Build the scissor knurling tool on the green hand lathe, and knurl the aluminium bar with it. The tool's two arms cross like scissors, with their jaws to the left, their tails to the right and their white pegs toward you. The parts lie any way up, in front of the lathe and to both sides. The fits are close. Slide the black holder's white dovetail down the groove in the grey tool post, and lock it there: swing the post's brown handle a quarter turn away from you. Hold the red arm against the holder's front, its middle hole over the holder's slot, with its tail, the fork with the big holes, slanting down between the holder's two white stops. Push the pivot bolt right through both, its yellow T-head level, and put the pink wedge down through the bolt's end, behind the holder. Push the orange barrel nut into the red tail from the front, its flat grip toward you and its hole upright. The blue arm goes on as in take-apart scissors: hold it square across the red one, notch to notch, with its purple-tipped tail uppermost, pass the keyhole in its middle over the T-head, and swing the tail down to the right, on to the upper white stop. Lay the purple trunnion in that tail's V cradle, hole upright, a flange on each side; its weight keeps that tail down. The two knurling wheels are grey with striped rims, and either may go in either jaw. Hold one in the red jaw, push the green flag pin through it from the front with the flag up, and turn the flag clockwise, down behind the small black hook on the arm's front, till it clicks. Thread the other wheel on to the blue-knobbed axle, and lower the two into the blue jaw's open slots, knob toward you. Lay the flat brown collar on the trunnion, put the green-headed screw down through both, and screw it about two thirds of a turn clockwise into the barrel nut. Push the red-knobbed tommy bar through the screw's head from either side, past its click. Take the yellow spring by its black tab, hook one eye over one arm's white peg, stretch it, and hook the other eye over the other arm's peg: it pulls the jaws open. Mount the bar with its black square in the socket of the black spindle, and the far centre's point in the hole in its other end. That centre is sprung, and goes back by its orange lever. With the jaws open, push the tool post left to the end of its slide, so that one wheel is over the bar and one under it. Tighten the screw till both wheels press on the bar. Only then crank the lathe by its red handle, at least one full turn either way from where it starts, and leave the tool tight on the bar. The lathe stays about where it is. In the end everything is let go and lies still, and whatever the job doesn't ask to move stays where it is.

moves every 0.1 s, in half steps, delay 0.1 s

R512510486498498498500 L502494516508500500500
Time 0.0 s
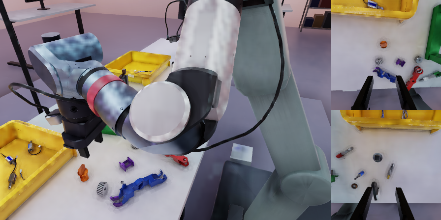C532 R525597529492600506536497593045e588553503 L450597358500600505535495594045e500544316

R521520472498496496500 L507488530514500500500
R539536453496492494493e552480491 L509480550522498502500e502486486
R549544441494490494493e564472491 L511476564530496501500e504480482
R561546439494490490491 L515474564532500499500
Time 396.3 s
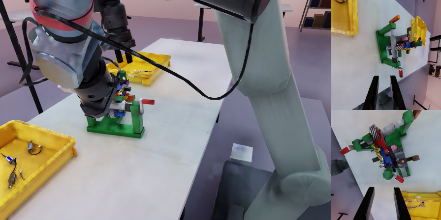C532 R459575454513599492417516554038e503506496 L455579387498579562531442575021e483483309

R484512484508472520500
R488510488506480514500
R490506490504486512500
R492502496502492506500
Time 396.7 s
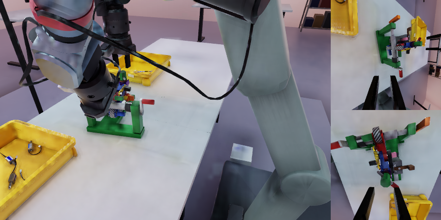C532 R456578451502600499408502539038e502506495 L455579387498579562531442575021e483483309

hold
hold
hold
hold
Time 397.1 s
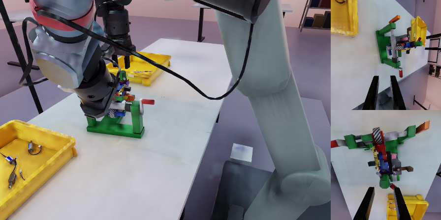C532 R456578451500600499407501536038e502506495 L455579387498579562531442575021e483483309

R498512500502502502500
R500526500
R504532500
R502530502502502500500
R500516500502502500494
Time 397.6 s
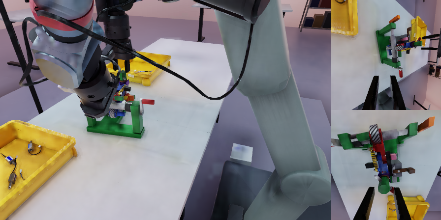C532 R455582451499600501407499537038e502508494 L455579387498579562531442575021e483483309

R502506500500500498494
hold
hold
hold
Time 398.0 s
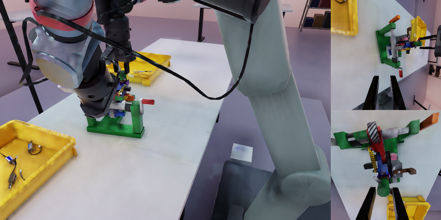C532 R455584451500600501407499537032e502509494 L455579387498579562531442575021e483483309

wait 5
R500500500500500500467
R500500500500500500467
R500500500500500500474
R500500500500500500474
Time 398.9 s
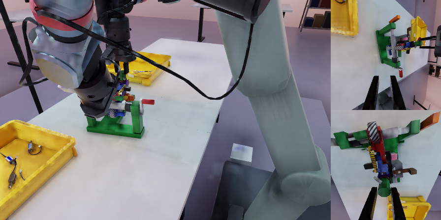C532 R455584451500600501407499537026e502509494 L455579387498579562531442575021e483483309

R500500500500500500474
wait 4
R500500500500544502490
R500502500500586502490
R500502500500594500490
R500504500500594500490
R500502500500594502490e506526500
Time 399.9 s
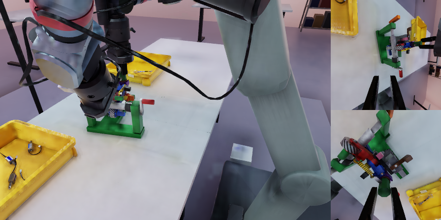C532 R455584451500600501446499584026e502510494 L455579387498579562531442575021e483483309

R500502498498594502490e506530502
R502504498498594500490
R500502498498594500490
R500502498500594502490
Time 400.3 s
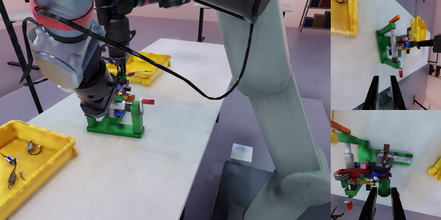C532 R456584451500600501518499598026e503514494 L455579387498579562531442575021e483483309

R500502498500594502490
R500500498498592502490e504522496
R500500498498592502490e506524496
R500502496498594500490
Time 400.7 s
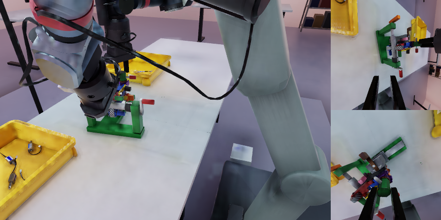C532 R456584451499600501580500561026e504517493 L455579387498579562531442575021e483483309

R500502496500594500490
R500502496500594502490
R498500496498594502490
R500500498498594500490
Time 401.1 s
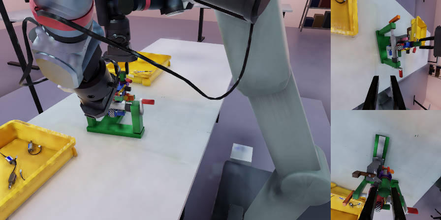C532 R456585451500600501600500490026e504520493 L455579387498579562531442575021e483483309

R500500498498594498490
R500500496500594500490
R498502496500594500490
R498504498500592502490
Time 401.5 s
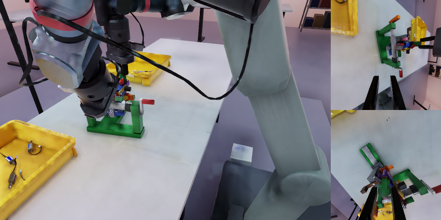C532 R456585451501600501566500425026e505523491 L455579387498579562531442575021e483483309

R500504498500594502490
R502502498500594500490
R502502498498594498490e500502498
R500502498498550498490e498496502
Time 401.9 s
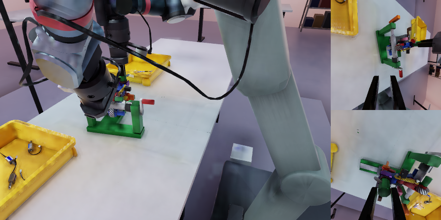C532 R456585451501600500498500400026e506526490 L455579387498579562531442575021e483483309

R498500498500508500490
hold
hold
R500500500
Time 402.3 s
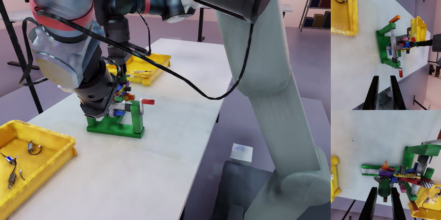C532 R456585451502600500485500401026e506525491 L455579387498579562531442575021e483483309

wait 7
R500500500500500500514
R500500500500500500512
R500500500500500500510
hold
hold
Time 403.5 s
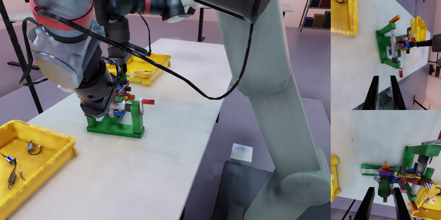C532 R456585451501600500485500401037e505525491 L455579387498579562531442575021e483483309

hold
R500494500498456500500
R500488500498410500500
R496490504500400502500
R496494502500402502500
R498498502500402500500
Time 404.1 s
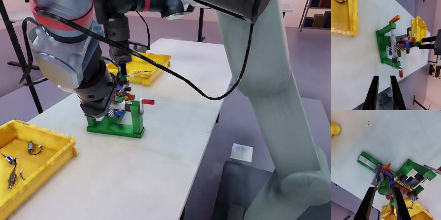C532 R456584451502600499548499412037e505522492 L455579387498579562531442575021e483483309

R498498502498400500500
R498498504498400500500
R498500504500402502500
R498500502500402502500
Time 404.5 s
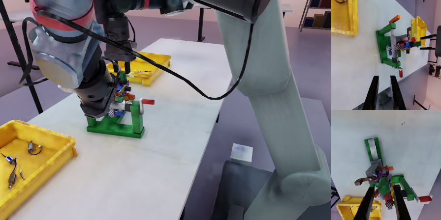C532 R456584451502600499596498472037e504519492 L455579387498579562531442575021e483483309

R500498502498400500500
R498504502498402500500
R498512504500402502500
R500508502500446502494
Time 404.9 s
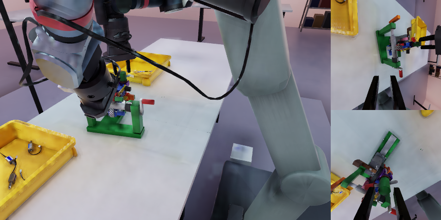C532 R456585451502600499588499548037e504518493 L455579387498579562531442575021e483483309

R500500502500490500494
hold
hold
hold
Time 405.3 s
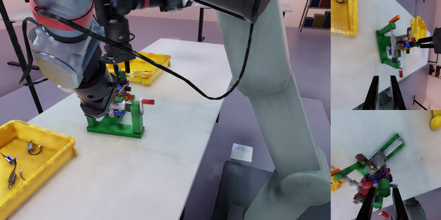C532 R456585451502600500580499560032e504517493 L455579387498579562531442575021e483483309

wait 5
R500500500500500500468
R500500500500500500468
R500500500500500500474
R500500500500500500474
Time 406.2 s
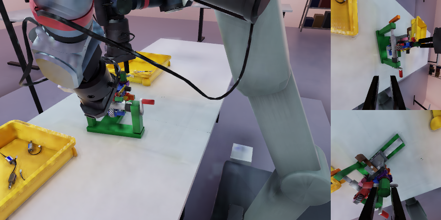C532 R456585451502600500580499560026e504517493 L455579387498579562531442575021e483483309

R500500500500500500474
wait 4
R500500500500540500490
R500502500502580500490
R500506500502588500490
R500506500500588500490
R500508500500588500490
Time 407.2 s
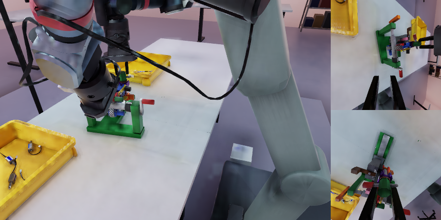C532 R456585451501600500600499507026e504519493 L455579387498579562531442575021e483483309

R502506500502586498490
R502506498502586498490
R502506498500588498490
R502506500500586498490
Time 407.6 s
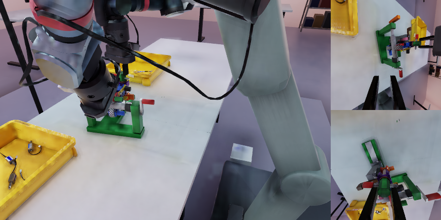C532 R456585451502600500581498442026e504521492 L455579387498579562531442575021e483483309

R502504498500586498490
R502506498502586498490
R500500500500500500490
R500500500500500500490
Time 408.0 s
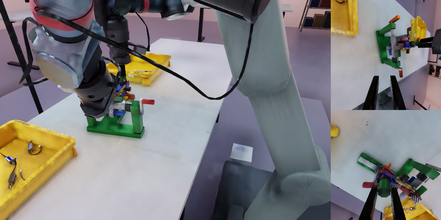C532 R456585451502600499541498409026e505523491 L455579387498579562531442575021e483483309

R500500500502528500490
R500502500500508500490
hold
hold
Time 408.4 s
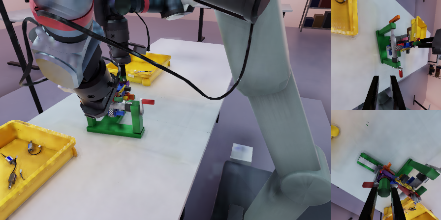C532 R456585451502600500536499407026e505523491 L455579387498579562531442575021e483483309

hold
R500502500500502500514
R500500500500502500510
R500500500500500500508
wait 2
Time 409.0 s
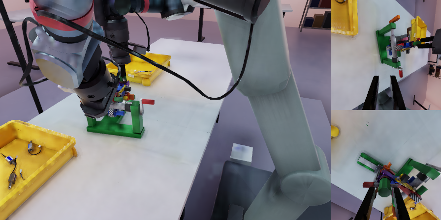C532 R456585451502600499535499406036e505523491 L455579387498579562531442575021e483484309

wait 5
R500480500 L514504510504496500500
R500458500 L526510520510492502500
R500460506502488506500 L547518529518486500500
R508476512502476510500e507472536 L559522537522482500500
R516492520504470512500e513474544 L569528541524480498504
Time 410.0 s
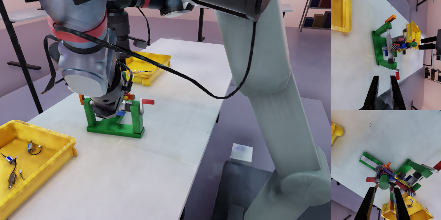C532 R457580451501600500541499409036e505520493 L461581392490573568527436572021e483487308

R514496524506468514500 L571526545530480499500
R518500520506466512500 L575528545530478501505e541610469
R520504520506466512500 L575526547528476497500
R520504520504468512500 L569524543526478498500
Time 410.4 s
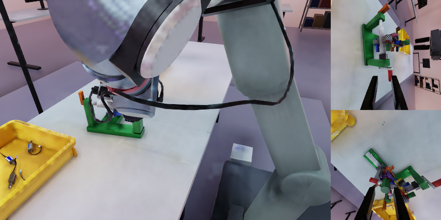C532 R461579455491600502563508422036e509518502 L475587401478557579518423561026e489505304

R520504520504468512500 L563522541524480500500
R520502522504468512500e527488540 L547518531518484500500
R520502520504468512500e529488539 L536514523514488498500
R518502522506466514500 L518508512508494498500
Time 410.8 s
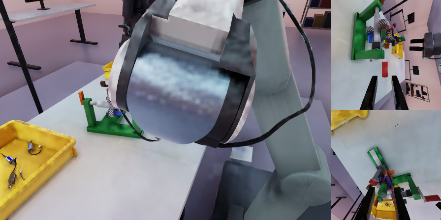C532 R465579459481598502579516441036e514517510 L486590409468545583512414550027e502524302

R520504520506466512500 L506504502
R520504520504468512500
R520504520504468512500
R522504522506468512500
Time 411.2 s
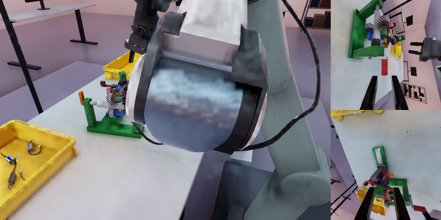C532 R469580462472596499589526463036e521515517 L487591409467543584510413549027e505527302

R522502520504468512500
R522504520504468512500
R520504522506468512500e549500529
R522504520506468510500e551500527
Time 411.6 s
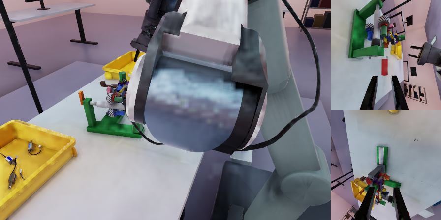C532 R473580466464593494593536488036e530513524 L487591409467543584510413549027e505527302

R520502518504468512500
R520502520504468512500
R522504522504468510500
R522504520504468512500
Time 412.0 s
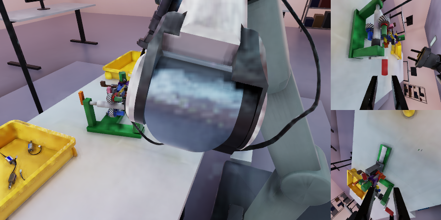C532 R477581469458590487589544513036e540511530 L487591409467543584510413549027e505527302

R522504522504468512500
R524504520504468510500
R522502522506470512500
R522504520506468512500
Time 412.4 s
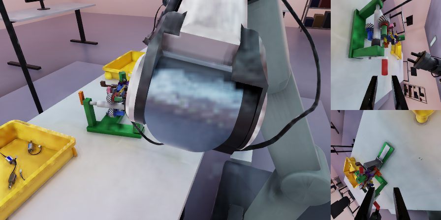C532 R482581473454586479578551536036e550505533 L487591409467543584510413549027e505527302

R522504520504468512500
R520504522504470512500
R522504524506468510500
R522504522506468510500
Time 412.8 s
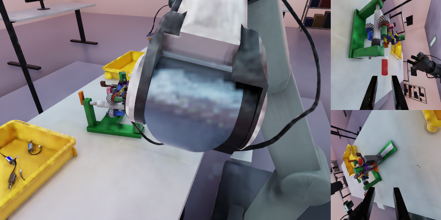C532 R487582476453583469561556556036e559499535 L487591409467543584510413549027e505527302

R516500522504470512500e530480501
R516502522504470512500e526482500
R518504522504474510500
R514502516504480508500
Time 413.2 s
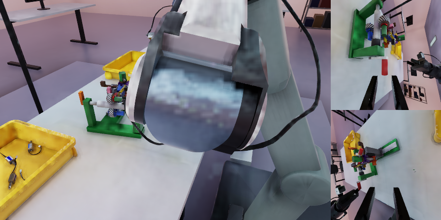C532 R491583480455580461540558571036e564495535 L487591409467543584510413549027e505527302

R506498512502486506500
R502498508502492504500
R498498506
hold
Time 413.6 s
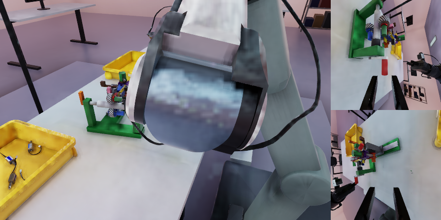C532 R493583481456579458531558575036e565493535 L487591409467543584510413549027e505527303

hold
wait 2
L492508516498498502500
L485518530
L485514534
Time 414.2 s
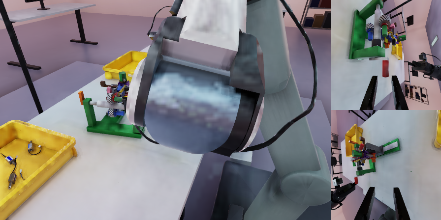C532 R493583482455579458531558576036e565492535 L486593411466544583511414550027e505529304

L489512528
L494506516502500500496
L498502506
hold
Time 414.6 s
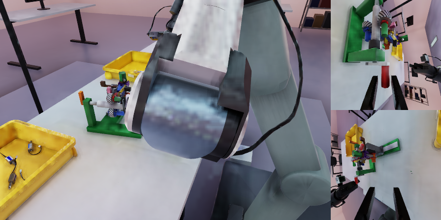C532 R493583482455579458531558576036e565492535 L484595416466543583511414549024e503534307

hold
hold
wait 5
L500500500500500500476
L500500500500500500476
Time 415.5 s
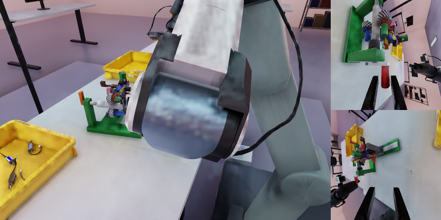C532 R493583482455579458531558576036e565492535 L484595416466543584511413549021e503534307

L500502498498500500482
L500502498498500500482
L500502498500500500482
hold
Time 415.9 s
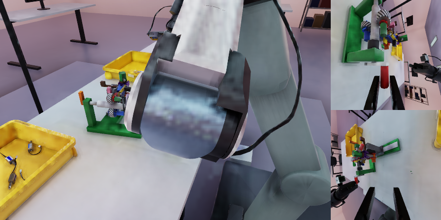C532 R493583482455579458531558576036e565492535 L484595416466543584511413549018e503534307

hold
hold
hold
L502504508
L502504516
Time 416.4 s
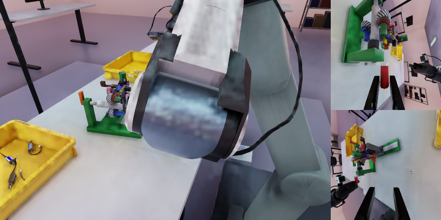C532 R493583482455579458531558576036e565492535 L484595416466543584511413549018e503535307

L504508520
L504512520
L502514518
L502516516
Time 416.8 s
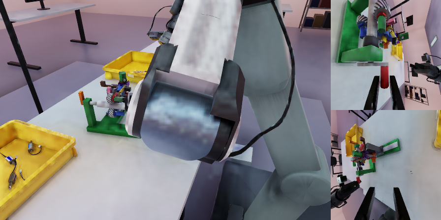C532 R493583482455579458531558576036e565492535 L485596420466543584511414549018e503539310

L502520512500498504490
L502520510
L500512504
L500512502
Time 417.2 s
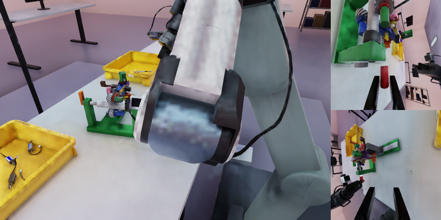C532 R493583482455579458531558576036e565492535 L486600423464542583512414549018e505543312

L500514502502502502490
L500514502
L500512500
L500512498500498500490
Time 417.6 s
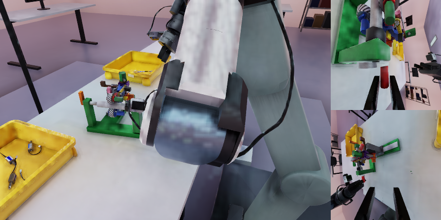C532 R493583482455579458531558576036e565492535 L486603423465542584513413548018e506544313

L500510498
L500510498
L500508498500504502490
L500506498500506504490
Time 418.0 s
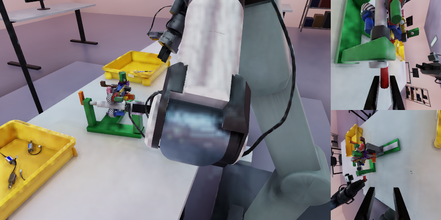C532 R493583482455579458531558576036e565492535 L486605422464542584513414549018e508545313

L500506498
L500506498500498500490
L500504498500496496490
L500504498
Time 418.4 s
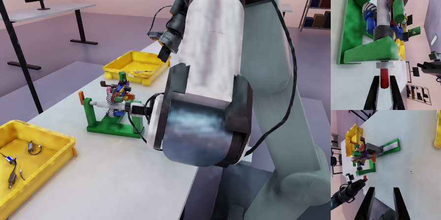C532 R493583482455579458531558576036e565492535 L485606422465542584513414549018e508545313

L500502498500502500490
L500504496500504504490
L500504496
L500504496500498500490
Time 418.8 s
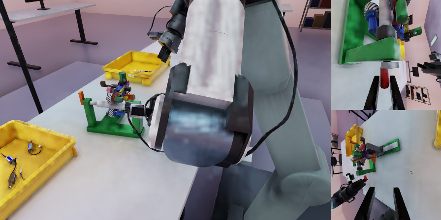C532 R493583482455579458531558576036e565492535 L485607421465542584514414549018e509545313

L500502496e510500498
L500504496
L498506496500502502490
L498506496
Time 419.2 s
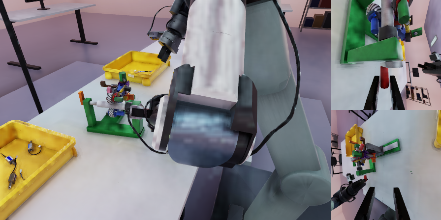C532 R493583482455579458531558576036e565492535 L485608421465541584513413548018e510545313

L500504496
L500504494
L500502494498502498490
L500502494
